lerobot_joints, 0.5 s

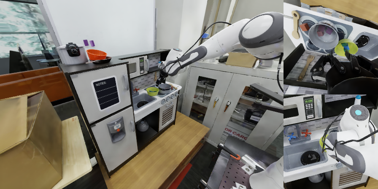R joints -46 44 34 -89 -26 152 -18, 775 -234 98, 46 -1 -89, -17 98 -10, 56. Camera 204 456 479, 67 -56 -48, -66 -75 -5
{"j1.pos": -46.2, "j2.pos": 44.5, "j3.pos": 33.7, "j4.pos": -89.3, "j5.pos": -26.2, "j6.pos": 152.4, "j7.pos": -18.3, "grip.pos": 64}

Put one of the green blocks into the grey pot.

{"j1.pos": -49.5, "j2.pos": 55.8, "j3.pos": 45.5, "j4.pos": -77.9, "j5.pos": -21.9, "j6.pos": 142.3, "j7.pos": -41.6, "grip.pos": 54}
